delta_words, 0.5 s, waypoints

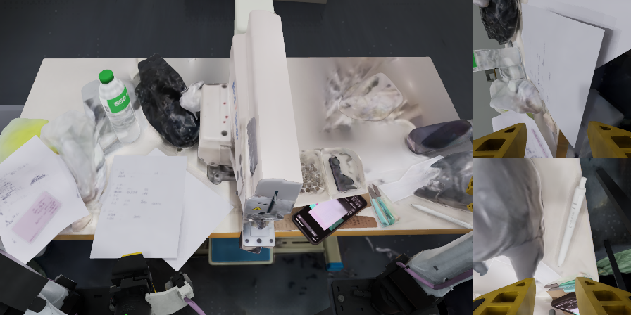R 504 616 280, -25 96 15, -26 8 -96, 30. L -171 636 144, -14 48 86, 10 87 -47, 45. Camera 706, 2 85 52, 100 -2 0

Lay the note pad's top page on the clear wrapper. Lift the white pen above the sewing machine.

R right 3 down 14 near 11 tipnear 3 cw 8 tipleft 5 close 1 L left 1 up 1 tipleft 1 close 1
